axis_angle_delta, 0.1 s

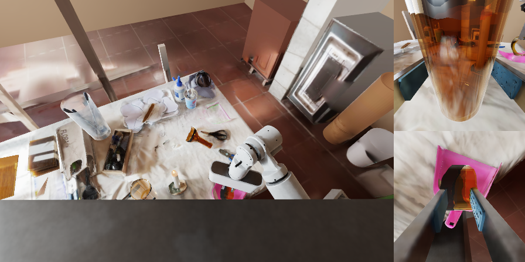R 259 -115 91, 1 1 -100, -30 -95 -1, 28. L 237 207 85, 81 -58 -13, -58 -81 0, 76. Base. Head 0 58. Camera 61 2 827, 53 0 -85, 0 -100 -1

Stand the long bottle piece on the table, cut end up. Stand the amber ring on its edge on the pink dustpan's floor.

right position: 0.2 -0.2 -0.9; rotation: -0.37 -0.62 0.69 0.4; gripper: 2.5
left position: 0.1 0.1 -0.6; rotation: 0.00 -0.41 0.91 0.3; gripper: 7.0
base: 0.0 0.0 0.0
